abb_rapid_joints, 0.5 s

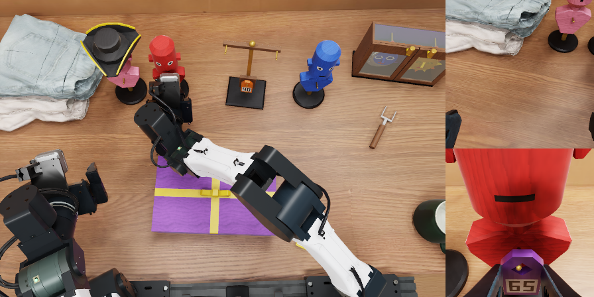R joints 51 139 94 18 44 22, 475 148 89, 94 5 -33, 4 -100 -3, 27. L joints 25 34 33 -34 11 8, 233 321 201, 80 16 -58, 20 -98 1, 91. Camera 34 33 899, 33 -1 -94, -2 -100 0
T_ROB_R: MoveAbsJ [51.1,139.5,94.0,18.1,44.2,22.2], vmax, fine, tool0;
T_ROB_R: g_MoveTo 27.3;
T_ROB_L: MoveAbsJ [25.4,34.2,32.6,-34.5,11.3,7.8], vmax, fine, tool0;
T_ROB_L: g_MoveTo 91.2;

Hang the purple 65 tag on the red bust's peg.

T_ROB_R: MoveAbsJ [51.2,139.8,95.1,17.2,43.5,22.7], vmax, fine, tool0;
T_ROB_R: g_MoveTo 21.7;
